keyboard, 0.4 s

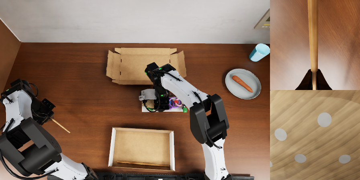R 117 822 307, 7 99 -12, 1 12 99, 80. L -397 778 222, 3 100 -6, 57 3 82, 6. Camera 868, -1 91 42, 100 1 0

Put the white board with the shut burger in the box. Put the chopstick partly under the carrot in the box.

R> a11 r25 s24 x42 L> d10 r8 s5 e11 x6
